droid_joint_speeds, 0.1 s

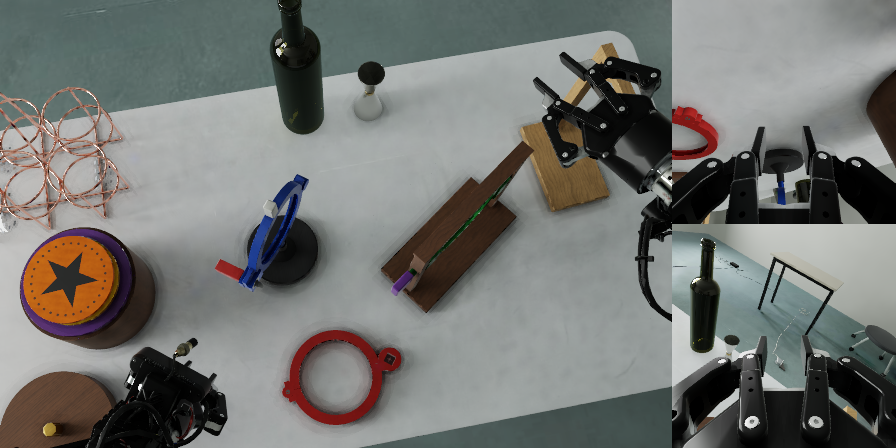R joints 38 -48 53 84 49 -11 -13, 550 -269 336, 87 43 -25, 49 -80 35, 36. L joints -55 51 6 -118 88 -22 38, 299 212 77, 42 -19 -89, 58 81 10, 35. Camera 202 34 1011, 29 -4 -96, -14 -99 0

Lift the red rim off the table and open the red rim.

[-0.04, 0.01, 0.04, 0.40, 0.39, -0.40, 0.02, 0.59, -0.29, -0.53, -0.06, 0.29, -0.07, -0.42, -0.17, 0.58]
